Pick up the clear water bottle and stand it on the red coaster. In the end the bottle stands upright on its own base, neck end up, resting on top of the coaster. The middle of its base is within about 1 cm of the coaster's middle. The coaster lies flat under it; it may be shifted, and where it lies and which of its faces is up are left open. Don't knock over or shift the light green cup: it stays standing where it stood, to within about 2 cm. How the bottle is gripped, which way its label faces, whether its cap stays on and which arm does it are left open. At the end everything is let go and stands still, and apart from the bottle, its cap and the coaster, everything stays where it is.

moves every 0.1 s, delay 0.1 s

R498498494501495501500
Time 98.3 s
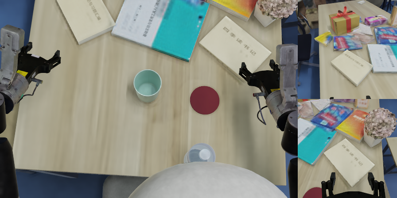C576 R573729333490558581599502511070e596719206 L433724341521558578596504471069e424714217

R495496487502490502500
R496495477502485502500
R495494470503480503500
R497494466503478502500e551457471
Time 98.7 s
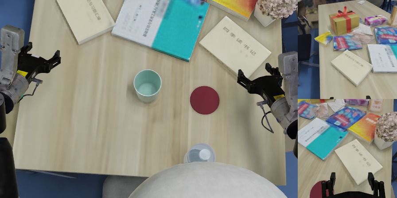C576 R569726326472554580596506529070e605713200 L433724341521558578596504471069e424714217

R496496464503476502500e545455475
R495495463503475502500
R497496463502476503500
R496495464502477503500
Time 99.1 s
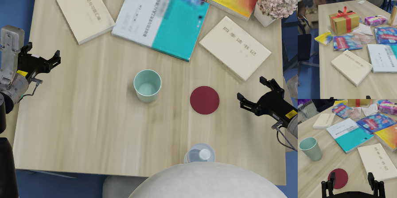C576 R564721312442546567578508562070e621697191 L433724341521558578596504471069e424714217

R495495465503477504500
R494494466503476504500
R494494466503476504500
R493492467504476504500
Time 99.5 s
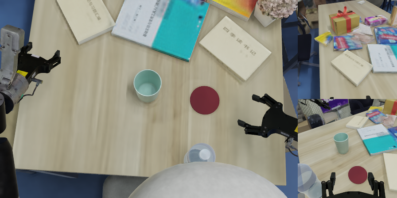C576 R560718296419538544550508586070e627688190 L433724341521558578596504471069e424714217

R492493467504476504500
R490493468504476504500
R488492469504476504500e518479525
R487493473504478504500e519474529
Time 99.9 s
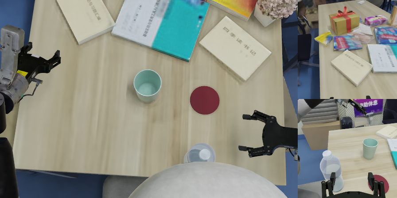C576 R556714282406530514516505599070e631684195 L433724341521558578596504471069e424714217

R487498474503479502500
R489499482502485502500
R491497490502490502500e507488520
R496498496501495501500e507487513
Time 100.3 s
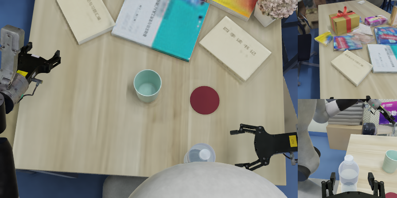C576 R550712272404525491491501600070e636679205 L433724341521558578596504471069e424714217

hold
hold
hold
hold
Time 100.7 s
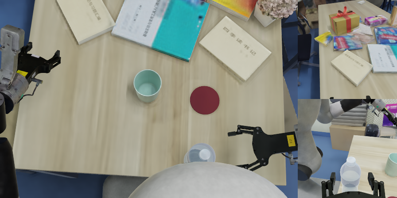C576 R550712271404525488488500599070e638676208 L433724341521558578596504471069e424714217

R491503498
R482507497
R474508496e499504508
R470508496e498506509
R475508494
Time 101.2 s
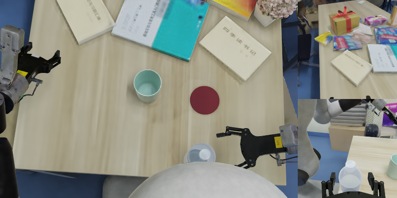C576 R542716271404525489488501599070e637679209 L433724341521558578596504471069e424714217

R479504496
R485502498
R490501498e501499505
R495500499e502495504
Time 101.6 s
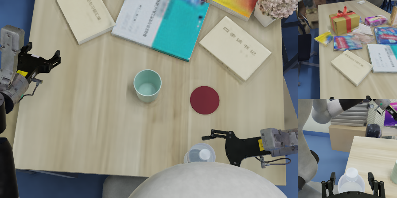C576 R535718270404525488488500599070e635682211 L433724341521558578596504471069e424714217

hold
hold
hold
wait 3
R500500500501500500460
